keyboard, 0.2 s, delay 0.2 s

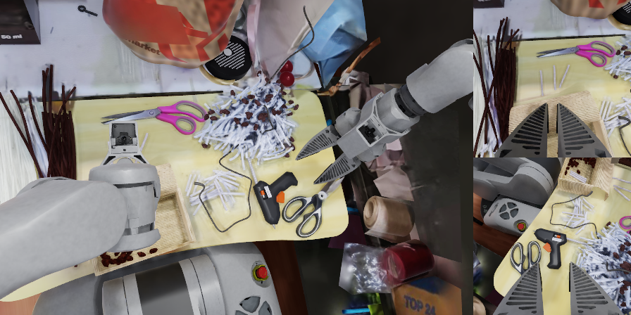R 347 686 204, -28 94 -22, -61 1 79, 54. L -28 714 165, -4 95 30, 99 0 12, 16. Camera 799, 25 93 29, 97 -26 0

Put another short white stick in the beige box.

L> a10 f9 w19 q1
